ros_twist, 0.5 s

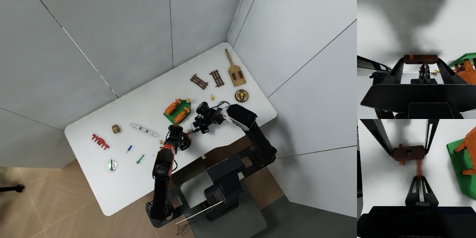R 307 -55 15, 0 64 -77, 100 -1 -1, 6. L 283 12 14, 3 -51 -86, 100 4 1, 75. Camera 119 148 1462, 20 -10 -98, -46 -89 0

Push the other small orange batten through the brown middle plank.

right_twist: {linear: {x: -0.003, y: 0.008, z: 0.005}, angular: {x: 0.02, y: -0.01, z: 0.06}}
right_gripper: {position: 0.000}
left_twist: {linear: {x: 0.000, y: 0.000, z: 0.000}, angular: {x: 0.00, y: 0.00, z: 0.00}}
left_gripper: {position: 0.034}
